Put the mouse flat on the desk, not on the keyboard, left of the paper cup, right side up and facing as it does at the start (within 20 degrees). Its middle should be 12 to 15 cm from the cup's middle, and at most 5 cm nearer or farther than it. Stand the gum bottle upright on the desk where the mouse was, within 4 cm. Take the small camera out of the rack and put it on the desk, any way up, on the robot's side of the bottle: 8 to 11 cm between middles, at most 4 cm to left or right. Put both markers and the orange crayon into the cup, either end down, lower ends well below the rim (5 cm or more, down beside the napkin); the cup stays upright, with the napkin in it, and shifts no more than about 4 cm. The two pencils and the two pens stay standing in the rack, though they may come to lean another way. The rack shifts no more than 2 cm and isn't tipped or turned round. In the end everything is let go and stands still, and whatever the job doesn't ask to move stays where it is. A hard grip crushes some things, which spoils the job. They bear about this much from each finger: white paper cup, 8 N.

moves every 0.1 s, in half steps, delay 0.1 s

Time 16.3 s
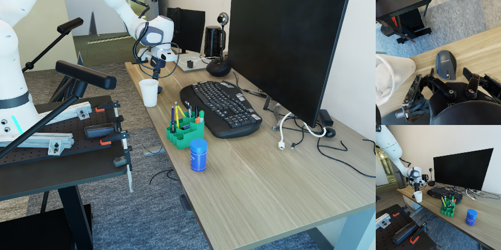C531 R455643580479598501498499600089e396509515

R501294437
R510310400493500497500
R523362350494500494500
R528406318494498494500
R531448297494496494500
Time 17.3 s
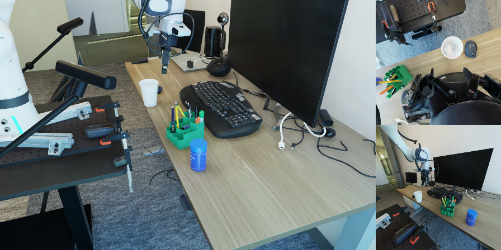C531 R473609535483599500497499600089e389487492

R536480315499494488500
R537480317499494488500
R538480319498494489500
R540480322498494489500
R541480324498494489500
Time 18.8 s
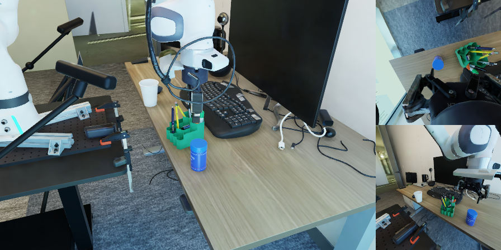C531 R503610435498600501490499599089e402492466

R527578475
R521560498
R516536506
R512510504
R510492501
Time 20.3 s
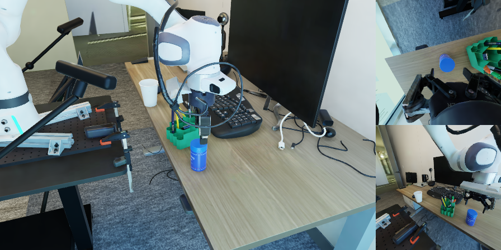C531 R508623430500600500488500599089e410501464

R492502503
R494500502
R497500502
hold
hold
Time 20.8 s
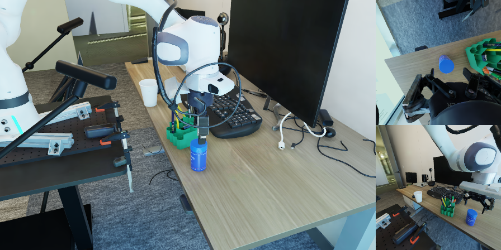C531 R507623430499600500488500599089e410500464

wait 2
R503520498
R505540497
R503556498
R505568497
R506570494
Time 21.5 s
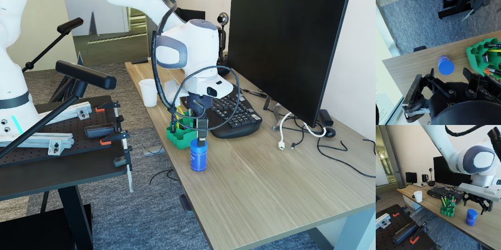C531 R506626430499600500488500599089e410501464

R508566494
R508550494
R511536495
R511522495
R513514494
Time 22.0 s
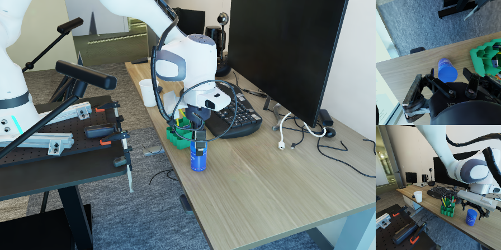C531 R506635430499600500488500599089e413505464

R513512494
R511512495
R511512495
R512512497
R512510497
R509506496
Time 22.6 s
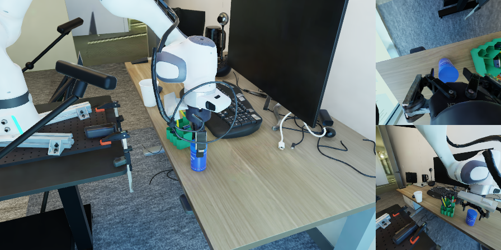C531 R506636430499600500489500599089e414506464

R506504498
hold
hold
R497496499
R496496501
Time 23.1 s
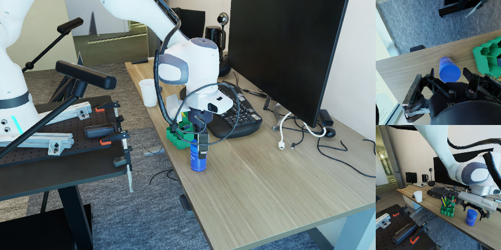C531 R508637430500600500488500599089e415507464

R496496501
R496498501
R496498501
R496498501
R496498501
R496498501
R496498501
R497498502
R497498502
R497498502
R497498502
R497498502
R497496502500500500460
R497496502500500500460
R498496501500500500460
R497498502500500500460
R497498502500500500460
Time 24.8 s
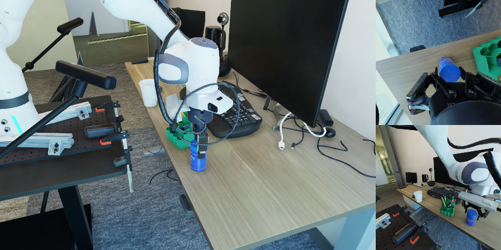C531 R508636430499600500488500599062e415507464

R496498501500500500460
R497500499500500500460
R498500501500500500460
R500500500499500498460
R502474503
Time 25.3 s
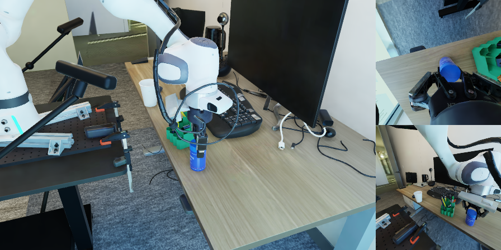C531 R507636430499600500489500599054e414506464

R506448506
R530438531
R548438554
R563462566
R572490570
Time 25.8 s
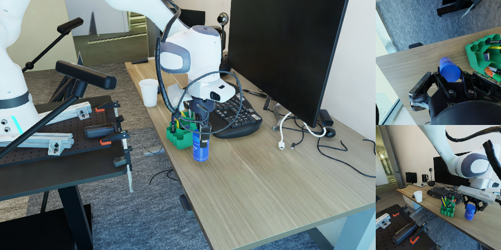C531 R510628435501600502487498599054e413504465

R559524545495504503490
R544554519494504502490
R532564498494506502490
R526562488494506502490
R527548487494506499490
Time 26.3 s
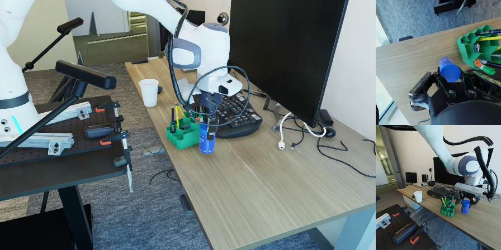C531 R515630445499600502486498599054e415507468

R530536487495506496490
R531526489495506496490
R531518489497506495490
R529516490497504495490
R529514490497504495490
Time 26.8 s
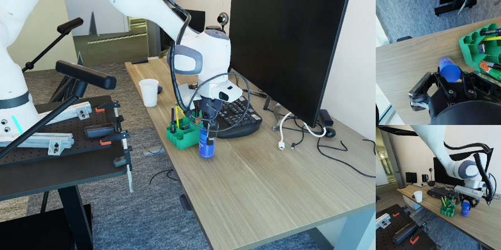C531 R515634444498600501487498599054e417510469

R528514491497504495490
R528516491497504495490
R523514492498504497490
R516512494
R509506496
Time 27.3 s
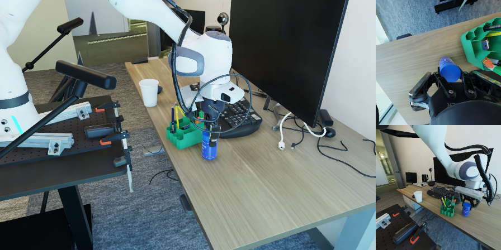C531 R518636443499600501488499599054e418512468

R503502498
R499500498
hold
R496500501
hold
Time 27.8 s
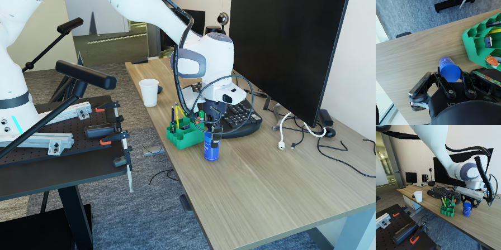C531 R519636443500600500489500599054e419513468

hold
hold
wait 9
R497500499500500500520
R497500499500500500520
R496478501500500500520
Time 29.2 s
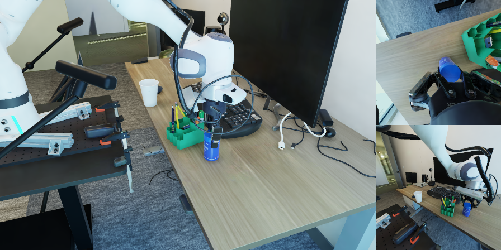C531 R519636443500600500488500599057e418513468

R496458501500500500514
R498414501500498500505
R498378504
R484366520511476505500
R472368538518454509500
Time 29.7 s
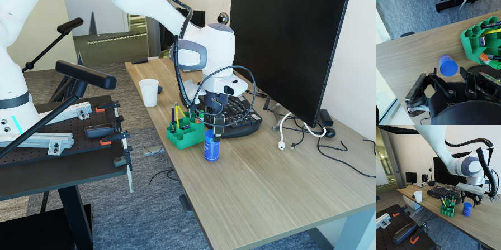C531 R520627443501600500487500599074e416509467

R464396550527434508500
R462424559532424508500
R462450559534420504500
R464464562537420502500
R465478564538424499500
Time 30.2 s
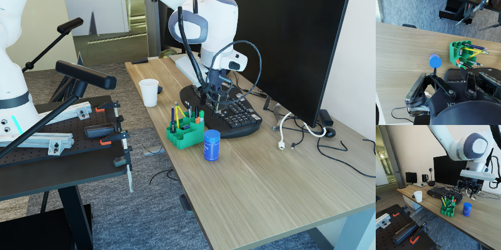C531 R514611452493599513450485585074e410501464

R468486564538430496500
R478510553528452496500
R483530543519472497500
R487532530513486498500
R496530522509492496500
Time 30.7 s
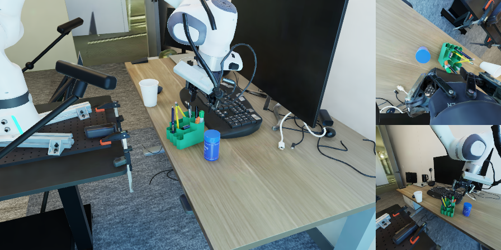C531 R509613461486596524426474562074e410500461

R506520513508494494500
R510510508507496493500
R513504506506498494500
R515500504506498494500
R513500506507498496500
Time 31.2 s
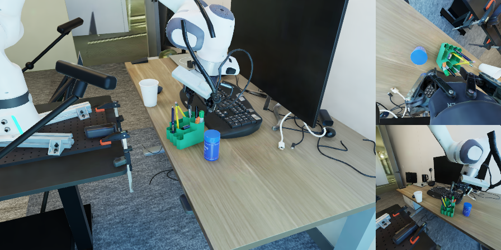C531 R507616462485596525425473560074e410501461

R513500506507498496500
R512500504505498497500
R510502501
R509502499
R507502500
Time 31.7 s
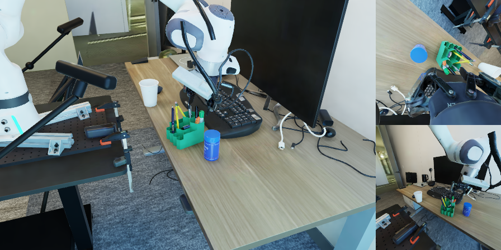C531 R508616463487595528424472558074e410501461

R506502498
R504500499
hold
hold
hold
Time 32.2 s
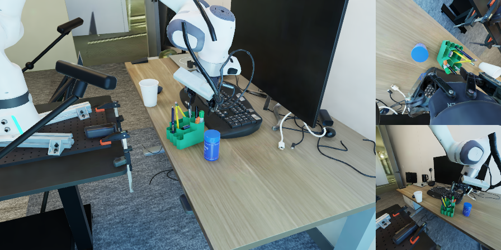C531 R509616463487595528423473558074e410501461

hold
hold
R495516503502500499460
R494532509502502496460
R493542512502502496460
